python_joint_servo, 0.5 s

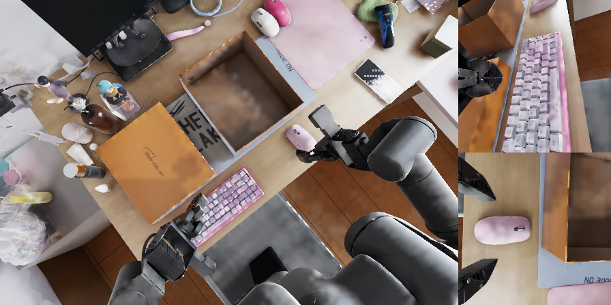R joints 45 -28 -40 -144 -58 85 -9, 194 -393 48, 31 1 -95, 5 -100 0, 98. L joints -11 44 -48 -131 -74 -30 -57, 264 -11 77, 27 -51 -82, 14 86 -49, 0. Camera 242 -98 898, 10 -8 -99, -62 -79 0
right.servo_j([0.792, -0.480, -0.698, -2.518, -1.005, 1.484, -0.156])
right.gripper.move(0.098)
left.servo_j([-0.187, 0.770, -0.841, -2.280, -1.296, -0.522, -0.991])
left.gripper.move(0.000)

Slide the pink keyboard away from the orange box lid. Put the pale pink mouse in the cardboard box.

right.servo_j([0.841, -0.548, -0.674, -2.471, -1.100, 1.388, -0.244])
left.servo_j([-0.200, 0.743, -0.864, -2.237, -1.335, -0.540, -0.973])
